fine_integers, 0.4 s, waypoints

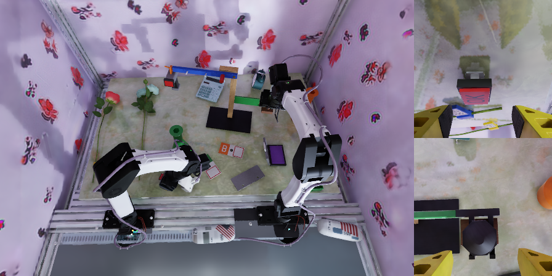R 417 -293 194, 49 -11 -86, -20 -98 1, 52. L 153 156 45, 15 49 -86, -94 34 3, 50. Camera -188 -22 942, 51 1 -86, -2 -100 -2
41652,-29305,19421,29608,-3004,7988,5211,15288,15638,4473,-15298,21997,4621,4989

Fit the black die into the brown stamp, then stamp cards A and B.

43310,-29264,17583,29713,-2957,8049,5204,16018,16031,2615,-15225,22051,4159,4976
